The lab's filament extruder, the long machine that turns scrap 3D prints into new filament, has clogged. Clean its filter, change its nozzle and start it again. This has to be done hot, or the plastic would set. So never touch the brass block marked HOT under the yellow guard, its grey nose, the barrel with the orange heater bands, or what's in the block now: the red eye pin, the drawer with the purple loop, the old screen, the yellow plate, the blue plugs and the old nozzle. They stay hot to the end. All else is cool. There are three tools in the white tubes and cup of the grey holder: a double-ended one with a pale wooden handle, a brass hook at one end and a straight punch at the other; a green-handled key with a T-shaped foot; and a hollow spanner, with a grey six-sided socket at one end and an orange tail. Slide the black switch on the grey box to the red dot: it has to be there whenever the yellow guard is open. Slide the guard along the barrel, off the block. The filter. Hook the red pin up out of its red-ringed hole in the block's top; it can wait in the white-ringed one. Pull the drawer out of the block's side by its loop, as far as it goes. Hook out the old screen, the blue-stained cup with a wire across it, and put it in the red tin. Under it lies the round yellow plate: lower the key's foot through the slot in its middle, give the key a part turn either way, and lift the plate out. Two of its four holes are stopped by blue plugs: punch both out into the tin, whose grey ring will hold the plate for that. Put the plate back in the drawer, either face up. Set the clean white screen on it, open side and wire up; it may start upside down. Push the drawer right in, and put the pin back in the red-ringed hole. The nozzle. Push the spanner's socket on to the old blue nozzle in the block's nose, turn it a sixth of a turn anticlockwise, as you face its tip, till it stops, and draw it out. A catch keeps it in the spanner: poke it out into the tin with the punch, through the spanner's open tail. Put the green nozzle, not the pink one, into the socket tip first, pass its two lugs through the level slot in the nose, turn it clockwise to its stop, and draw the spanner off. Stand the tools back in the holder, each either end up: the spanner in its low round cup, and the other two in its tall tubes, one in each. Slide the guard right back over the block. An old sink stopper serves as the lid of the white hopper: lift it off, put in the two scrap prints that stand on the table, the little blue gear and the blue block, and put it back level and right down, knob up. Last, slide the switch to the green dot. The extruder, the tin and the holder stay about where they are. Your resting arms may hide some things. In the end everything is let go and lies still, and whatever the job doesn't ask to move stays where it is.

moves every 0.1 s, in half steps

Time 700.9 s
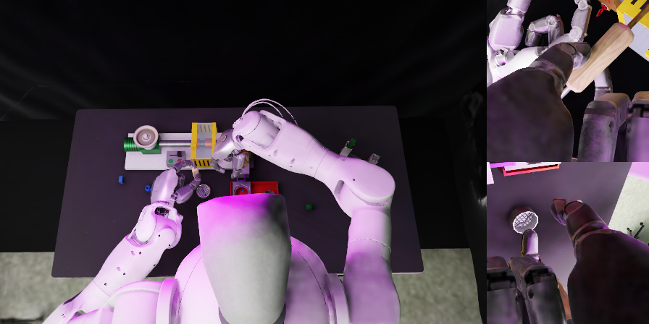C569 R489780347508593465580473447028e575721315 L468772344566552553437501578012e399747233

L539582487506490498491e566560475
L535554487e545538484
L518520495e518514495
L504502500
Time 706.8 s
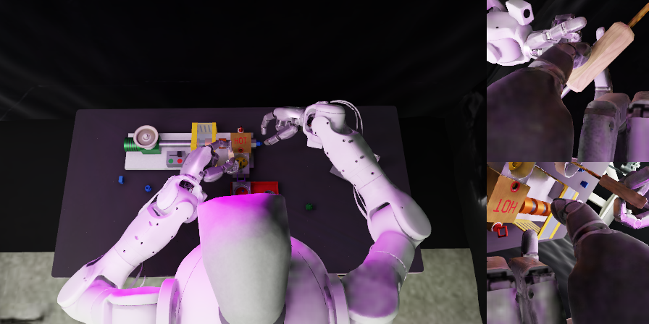C569 R518768373444575465515468406028e598735298 L495761355582548530465502594012e405752258

L547528534501526508491e506480575
L541530537501524510491e506474577
L529524532501520508491e505472565
L514512521502514506491e503480540
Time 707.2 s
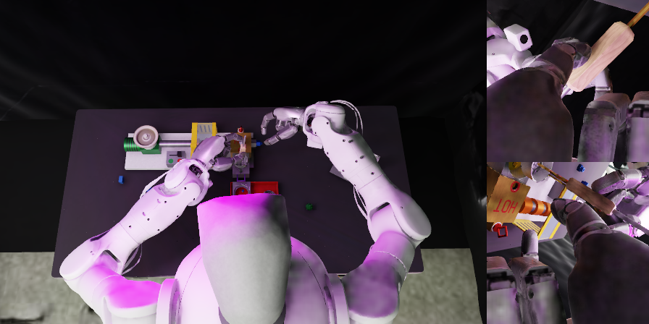C569 R518768373444575465515468406028e598735298 L502767362583553517481500598012e406748271

L505502510502506504491e501492516
hold
hold
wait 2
L498510500498500500491
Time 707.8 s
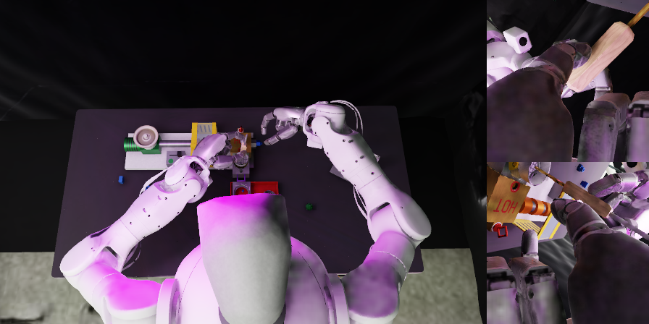C569 R518768373444575465515468406028e598735298 L502767363583554516482499598012e406747273

L498518502
L500518502
L500518500
L500518500
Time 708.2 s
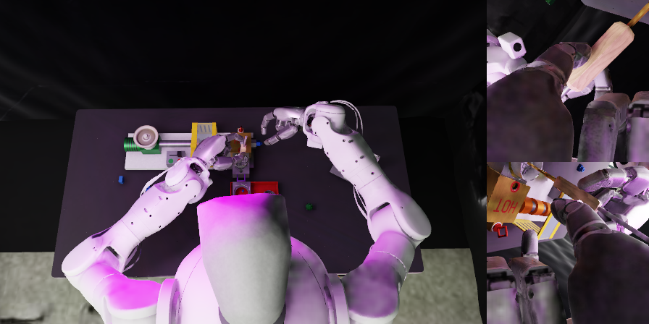C569 R518768373444575465515468406028e598735298 L502771363583554515482500598012e407748273

L500518500
L500518500
L500518500
L502518500
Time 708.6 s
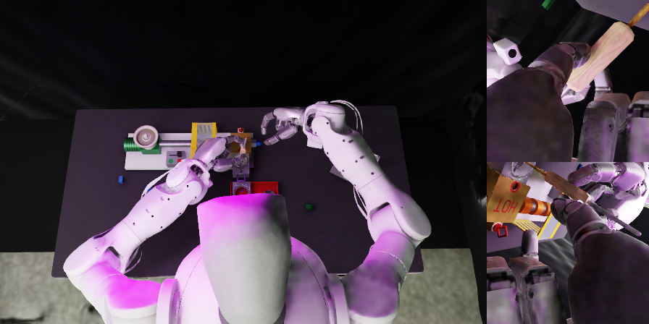C569 R518768373444575465515468406028e598735298 L502775363583554515482500598012e408749273

L502518498
L508512499
L514504499
L510500501
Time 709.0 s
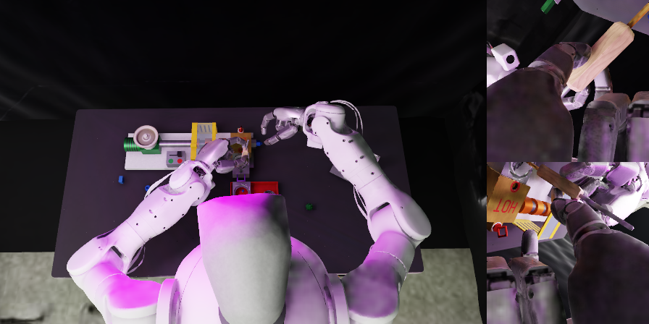C569 R518768373444575465515468406028e598735298 L504777363583554515482500598012e409750273

L506492500
L506484500
L504476500
L502472500
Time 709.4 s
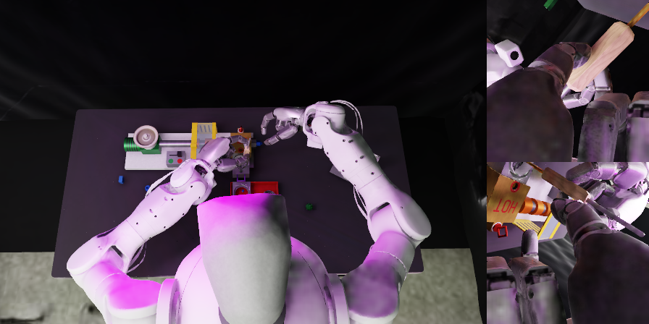C569 R518768373444575465515468406028e598735298 L505773363583554515482500598012e409750274

L500474500
L498478500
L498488500
hold
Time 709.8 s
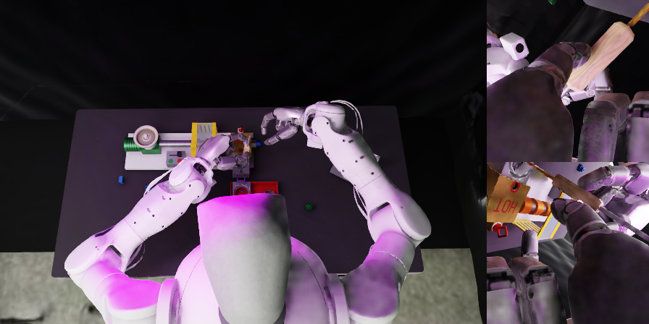C569 R518768373444575465515468406028e598735298 L505770363583554515482500598012e408748274

hold
hold
L502498494e494492502
L504496474502502500491e476474504
L500498454504500500491e460456503
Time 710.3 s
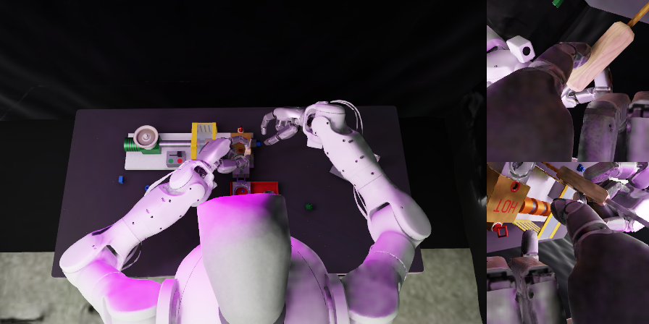C569 R518768373444575465515468406028e598735298 L506769359583554515483499598012e405745274

L489504443502494500491e452446498
L480508444498492500491e456448494
L481508462496494500491e470464494
L489504487e488486497
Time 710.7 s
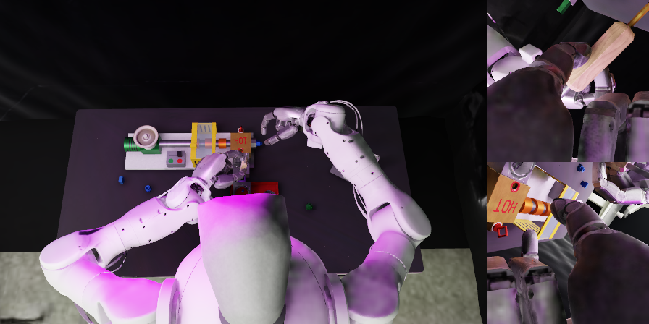C569 R518768373444575465515468406028e598735298 L503770349582554518479500598012e398736274

hold
hold
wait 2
L500508500500502500491
L500516498500504500491
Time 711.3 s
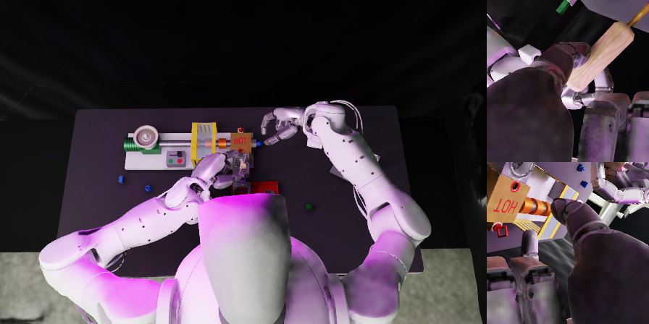C569 R518768373444575465515468406028e598735298 L502771349582554518479500598012e398736273

L502524496
L502528498
L501520508
L501512516
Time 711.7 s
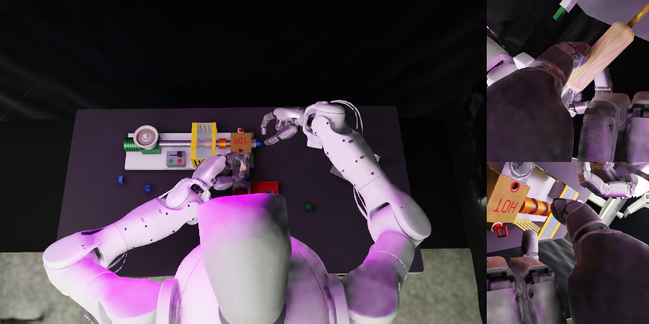C569 R518768373444575465515468406028e598735298 L502776350582554517480500598012e399738274

L500504522
L500500524
L502498526
L502498526
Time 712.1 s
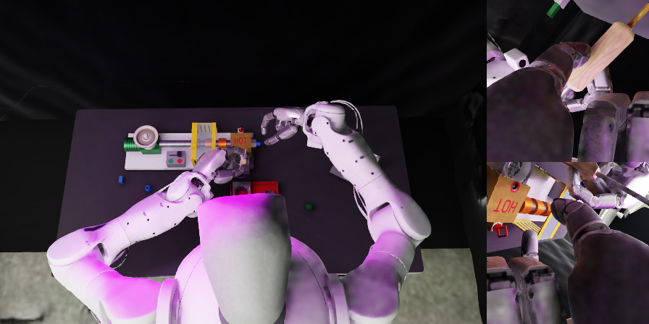C569 R518768373444575465515468406028e598735298 L502777355582554517480500598012e401739276

L502498526
L500500526
L500500526
L500498526
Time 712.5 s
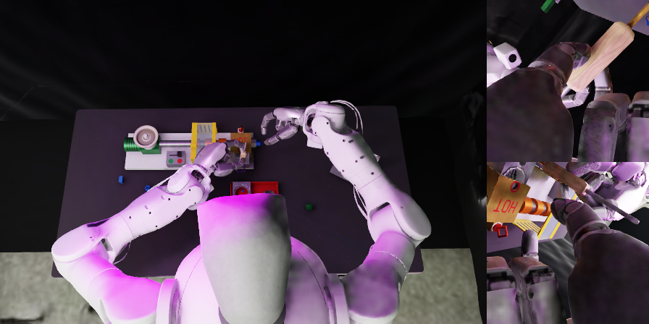C569 R518768373444575465515468406028e598735298 L502777361582554517480500598011e403739279

L502498528
L502498528
L502498524
L500498522
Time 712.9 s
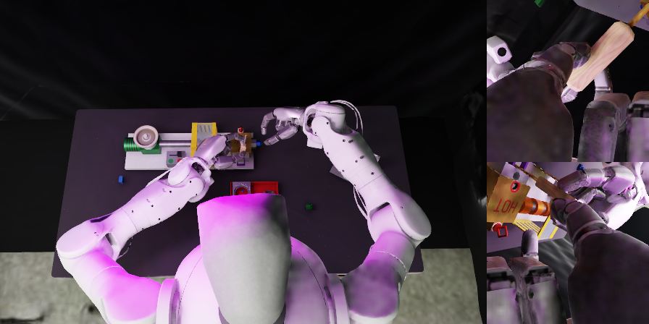C569 R518768373444575465515468406028e598735298 L502777367582554517480500598011e405740281

L501500512
L501500508
L501500510
L501498510
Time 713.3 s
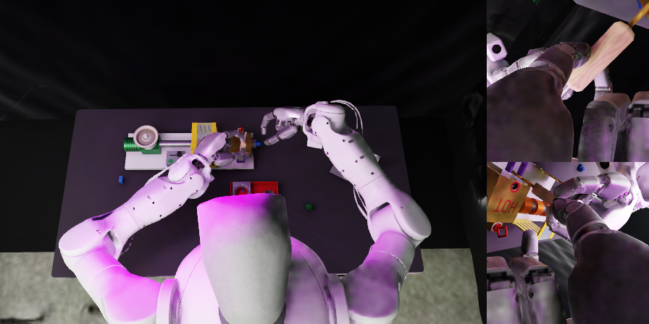C569 R518768373444575465515468406028e598735298 L502777369582554517480500598011e406740283

L501498508
L500498504
L500500502
L500500494
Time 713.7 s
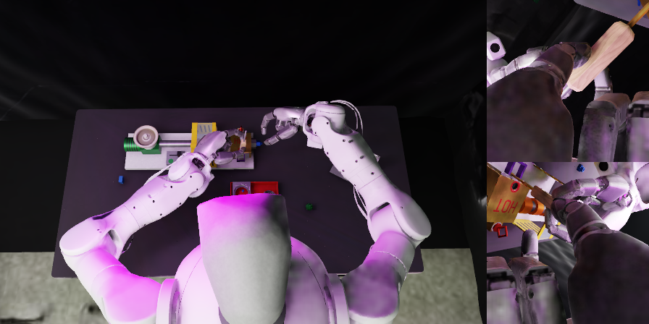C569 R518768373444575465515468406028e598735298 L502776369583554517480500598011e407740283

L501500488
L501500490
L499492492
L499486492
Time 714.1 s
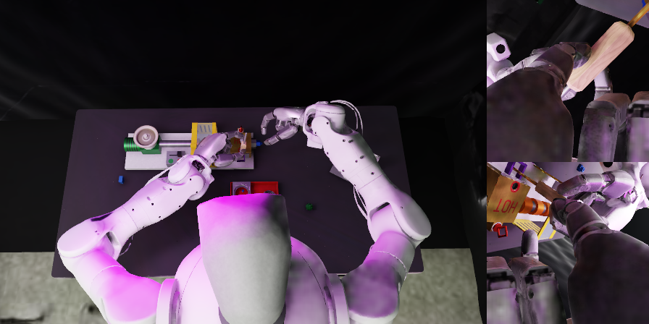C569 R518768373444575465515468406028e598735298 L502775367583554517480500598011e405739282

L500480496
L500476500
L500478500
L500484500
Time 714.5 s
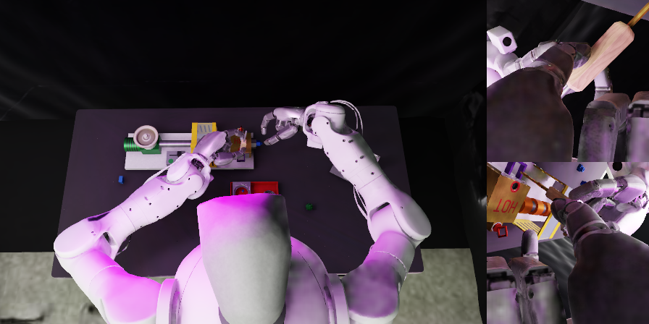C569 R518768373444575465515468406028e598735298 L502771367583554517480500598011e404738282

L500492500
hold
hold
hold
L503494508502502502491e506502504
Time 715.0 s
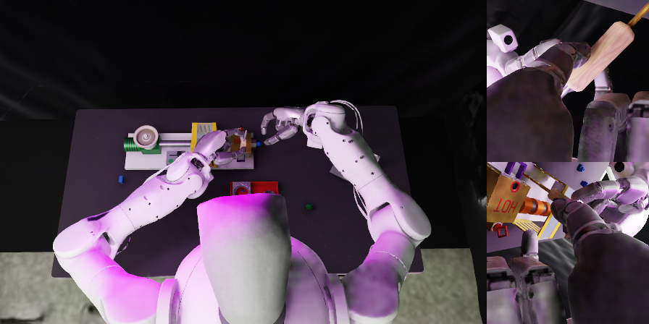C569 R518768373444575465515468406028e598735298 L502770367582554517480500598011e405738282

L510482531508506503491e519512512
L516470555514512501491e541526519
L518466570514514499491e556534525
L514472573508514499491e568538528
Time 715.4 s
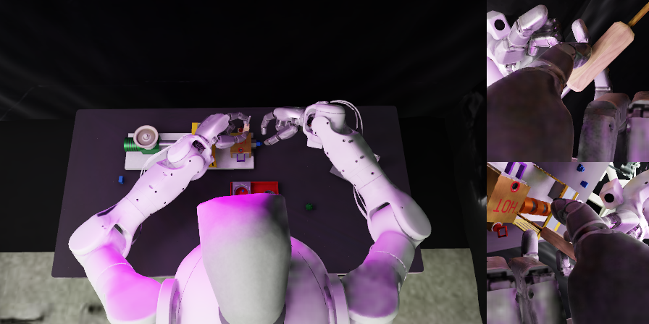C569 R518768373444575465515468406028e598735298 L505764380583554514489491599011e414743286

L507486565500514498491e576538524
L502502550493512493491e575536518
L501516532487510489491e569530512
L503522514485510491491e556522506
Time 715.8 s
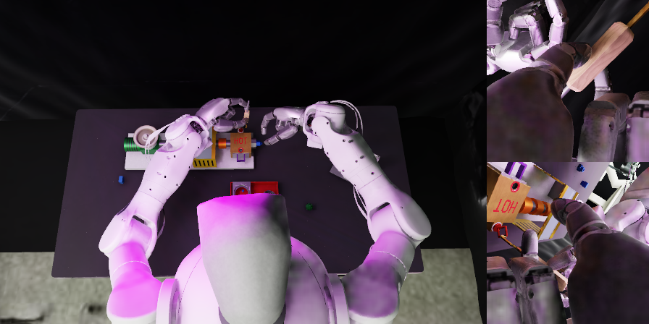C569 R518768373444575465515468406028e598735298 L505765389586550504497498600011e428750290

L504518504489506493491e534512505
L504506500e512504501
hold
hold
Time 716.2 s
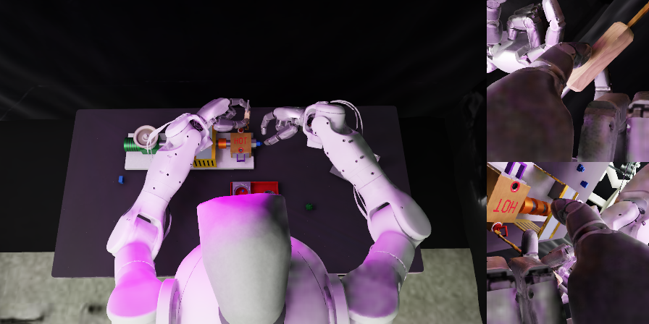C569 R518768373444575465515468406028e598735298 L505767389587548501499501600011e431751290

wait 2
L498504500502496500491
L494506502502492498491
L488506501502490498491
L486506501502490498491
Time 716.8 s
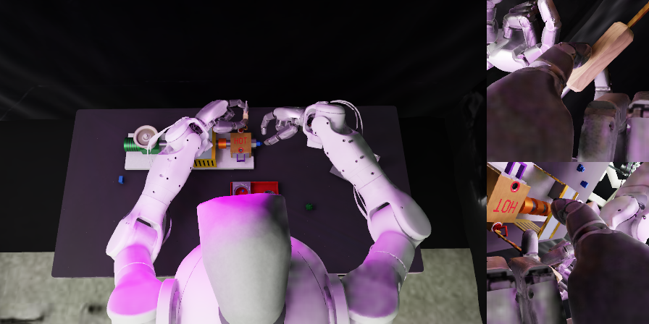C569 R518768373444575465515468406028e598735298 L504768390588547506493500600011e430752288

L484504503
L484502503
L486494503
L490488501
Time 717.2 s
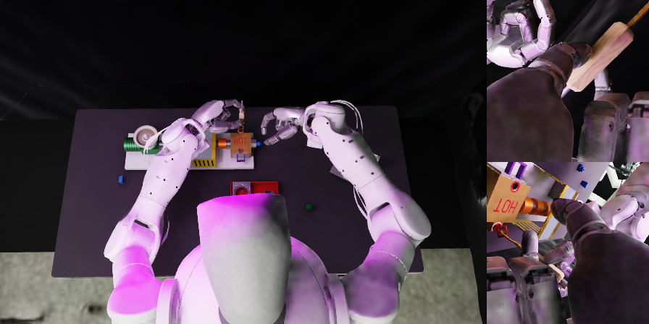C569 R518768373444575465515468406028e598735298 L501767390588547508492500600011e429753287

L496480502
L498476500
L500474500
L500476500
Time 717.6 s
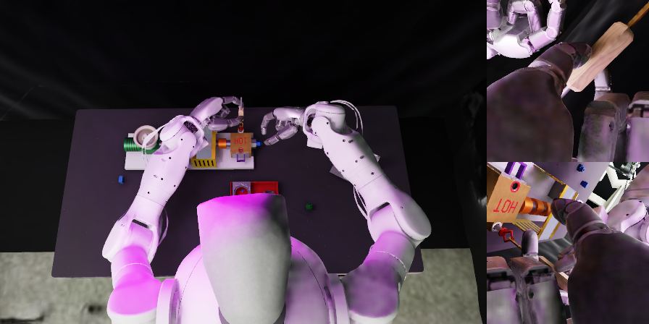C569 R518768373444575465515468406028e598735298 L501763390588547508492500600011e428752287

L500478500
L498480500
L498488502
L500496502
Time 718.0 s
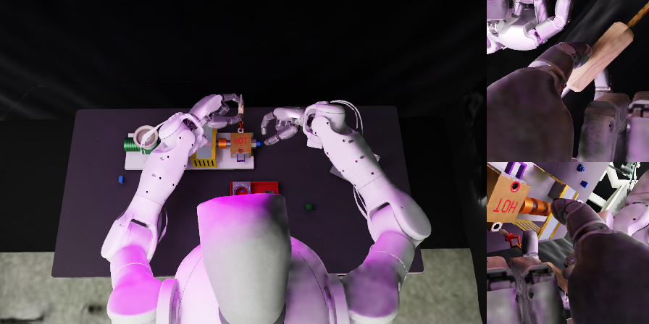C569 R518768373444575465515468406028e598735298 L500759390588547508491499600011e427752288

hold
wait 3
L501500490
L499500482
L498502478
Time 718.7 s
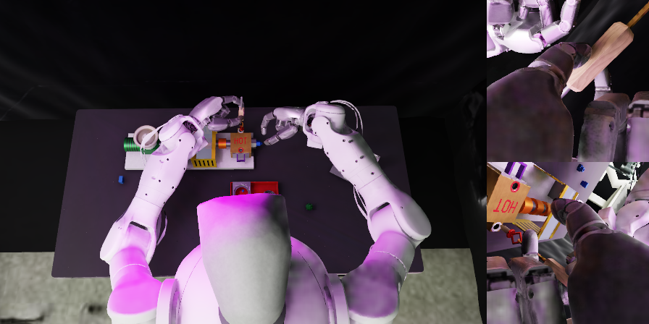C569 R518768373444575465515468406028e598735298 L501759387588547508492499600011e426753286

L498502476
L498502474
L498502474
L498502474
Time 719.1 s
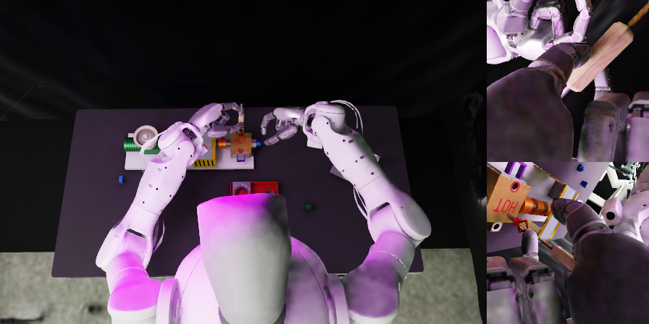C569 R518768373444575465515468406028e598735298 L501759382588547508492499600011e424754282

L498502474
L498500476
L500500476
L500502474
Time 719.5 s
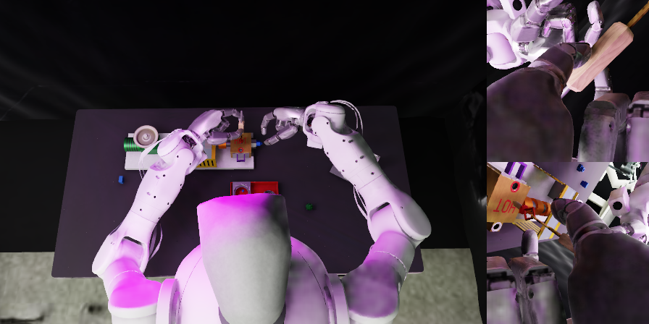C569 R518768373444575465515468406028e598735298 L501759376588547508492499600011e421756277

L498502474
L498504480
L499508484
L499512492
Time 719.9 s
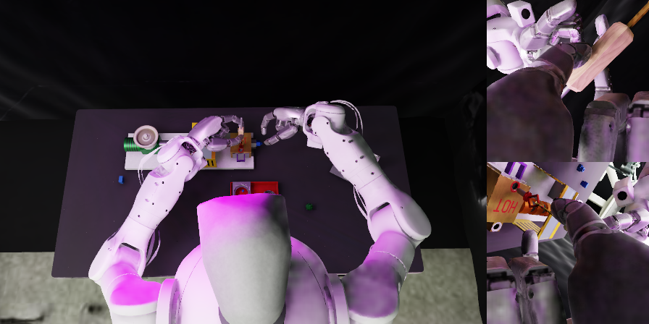C569 R518768373444575465515468406028e598735298 L501761372588547508492500600011e420757274

L498514498
L500514500
L500514500
L500516500
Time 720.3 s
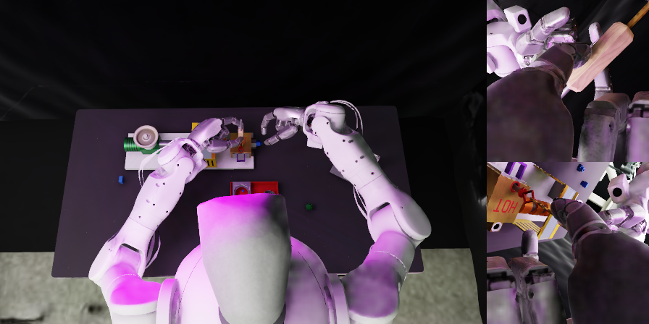C569 R518768373444575465515468406028e598735298 L500763372588547508491500600011e420757273

L500518500
L500520500
L502520500
L502514500
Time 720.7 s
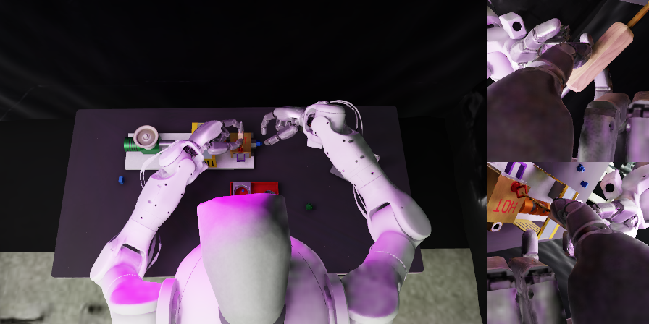C569 R518768373444575465515468406028e598735298 L501767372588547508491500600011e421758273

L508506499
L512504497
L510504497
L510500499
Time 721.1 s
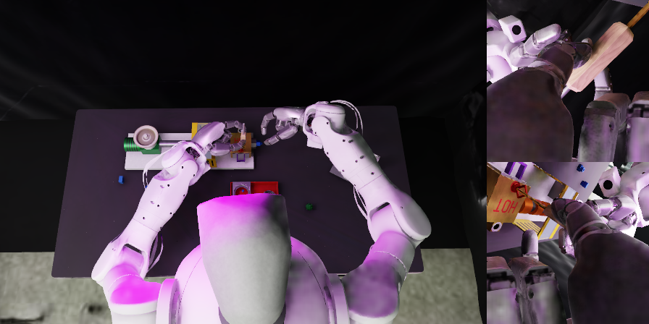C569 R518768373444575465515468406028e598735298 L503768372588547508492500600011e422758273

L512496499
L512496499
L508496499
L506488498
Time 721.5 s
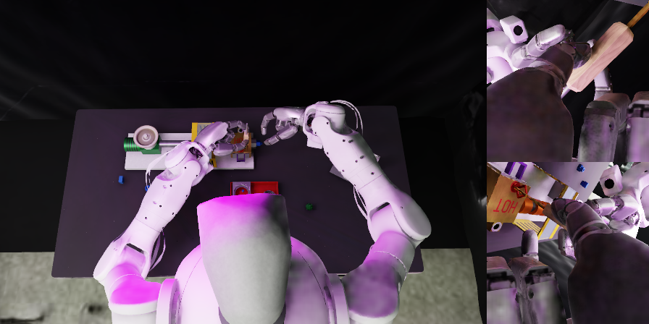C569 R518768373444575465515468406028e598735298 L505767371588547508492500600011e422759274

L506478500
L506476500
L506480500
L504490500
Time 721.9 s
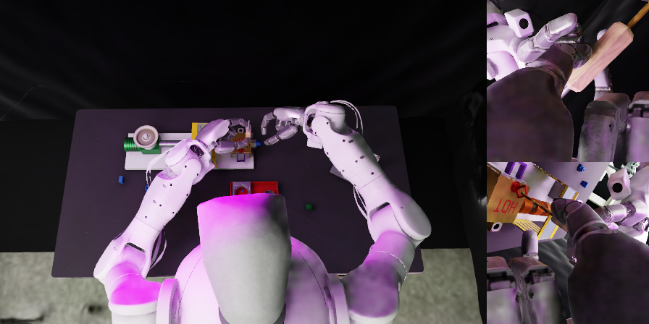C569 R518768373444575465515468406028e598735298 L506763372588547508492499600011e423758274

hold
hold
hold
R498502498498500502500e500500500
R498502494493504507500e502502496
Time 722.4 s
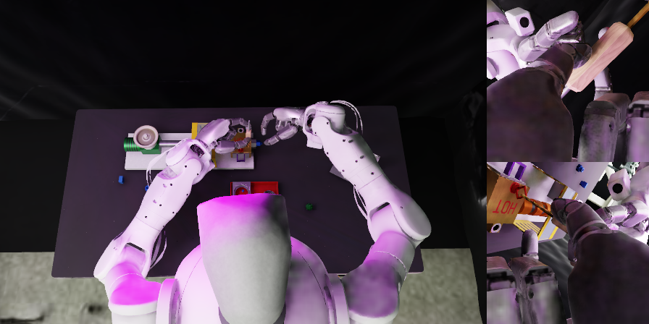C569 R518768373443574465515467407028e598735298 L506763372588547508492499600011e423758274

R499502490487508515500e507506491
R499506488480512520500e509510487
R501506486476514526500e509512483
R503506486472518530500e514512479
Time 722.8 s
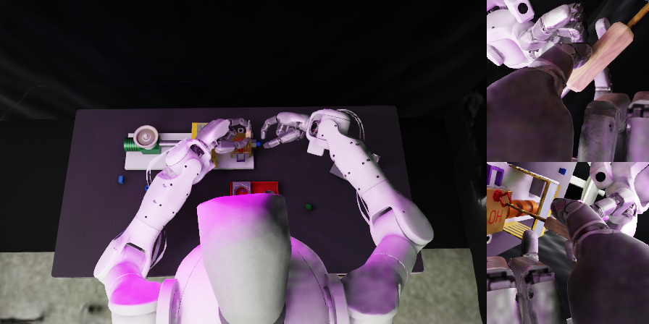C569 R517769370428556460513455412028e600737295 L506763372588547508492499600011e423758274

R507504489467522531500e516512477
R515504491465524533500e516512475
R520504496463526533500e516512473
R524506500463526531500e514510473
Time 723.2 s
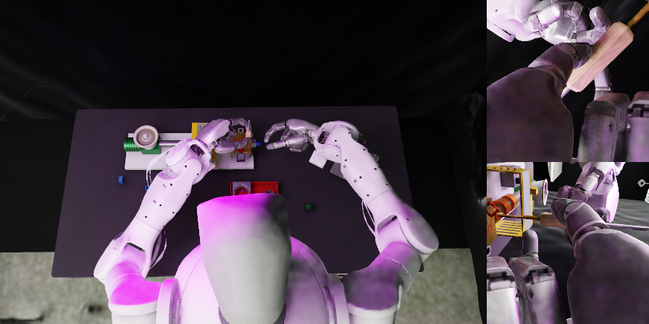C569 R520769368410525464512436424028e603739289 L506763372588547508492499600011e423758274

R526506504466526529500e514508475
R530508506468526527500e514508477
R530510506470522524500e512506479
R526508506474518518500e509504483
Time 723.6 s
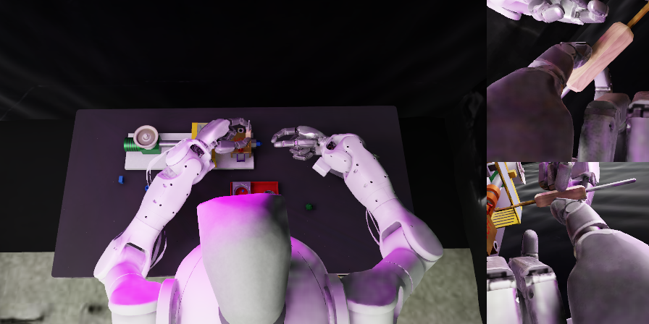C569 R526770370402500478514422439028e606741285 L506763372588547508492499600011e423758274

R520506506481514513500e507504487
R512504503489508507500e505502492
R506502500e502500498
hold
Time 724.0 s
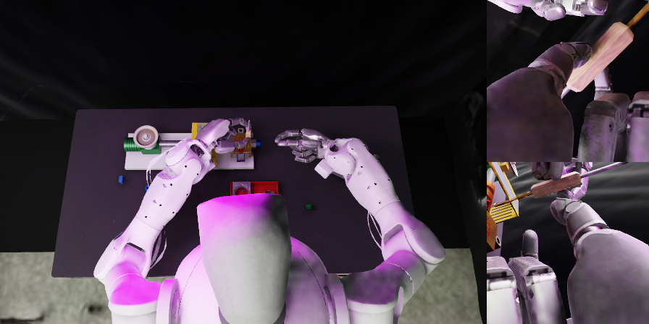C569 R528771370402494483515419443028e607741283 L506763372588547508492499600011e423758274

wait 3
R498498500500500502500e500502498
R498494498497502508500e500504496
R498486498495506516500e501506490
R498480498494510522500e503510484
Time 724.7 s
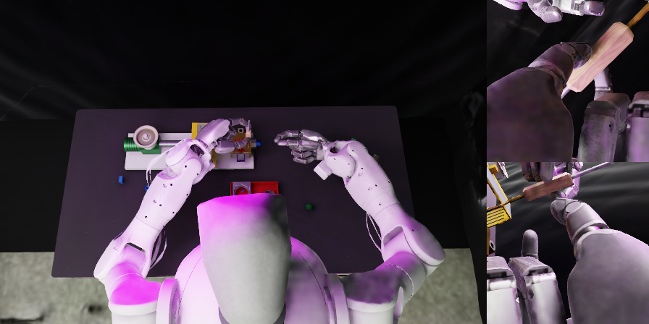C569 R528769370402485487520419445028e607742282 L506763372588547508492499600011e423758274

R500474496492512527500e504512478
R504470496487516531500e504514474
R512468499485518535500e504516470
R520468502483520541500e505516466
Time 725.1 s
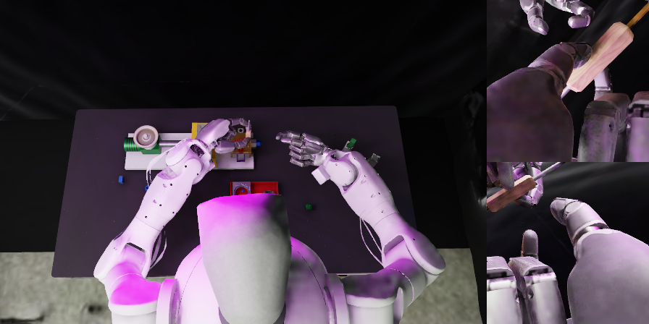C569 R530762370408460501534421449028e608745276 L506763372588547508492499600011e423758274

R528468502480524545500e505516462
R540472503476528544500e506516456
R552480506474530546500e506514454
R560488505472530548500e506512454
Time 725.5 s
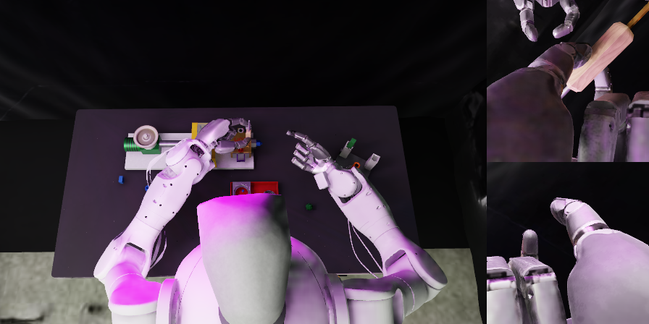C569 R539756371430434528551427454028e609748267 L506763372588547508492499600011e423758274

R568498503468532548500e506510450
R574510502466532545500e506508448
R578522498464532545500e506506448
R581532492462532543500e506502448
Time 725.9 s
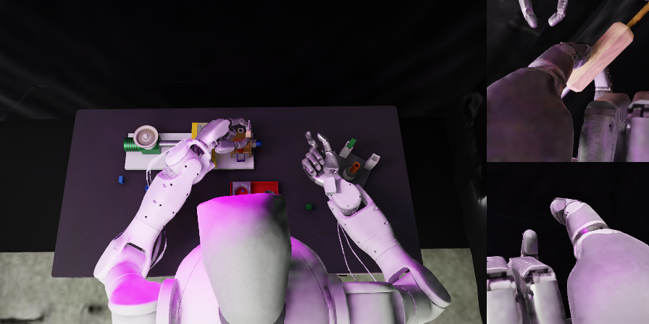C569 R555759371466427560564436458028e610750256 L506763372588547508492499600011e423758274

R577544486461532541500e506498446
R574552480459530541500e506496448
R569558471459528539500e506494448
R563562465459526537500e506492450
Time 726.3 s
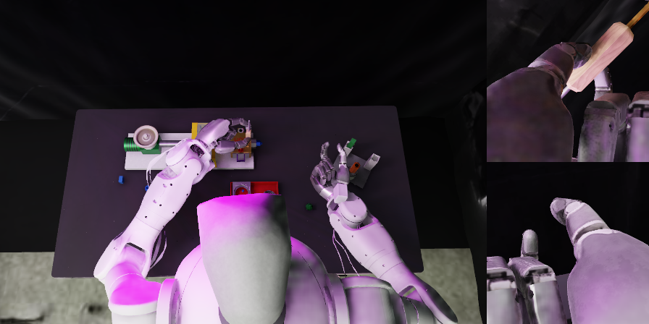C569 R571770366502445584574445462028e612749245 L506763372588547508492499600011e423758274

R553566460461524535500e506490454
R544564455461522531500e506488456
R536562453462518529500e505486458
R528558450466516527500e505486462
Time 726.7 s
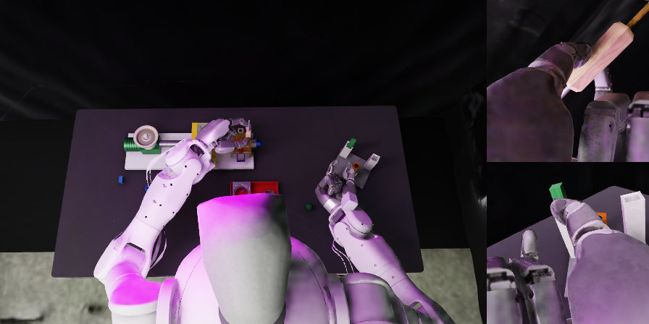C569 R580784356526474593581453465028e613746236 L506763372588547508492499600011e423758274

R520552449468514525500e505486466
R514546453470512522500e502486470
R510538457474510518500e502486474
R505530462479506516500e502488478
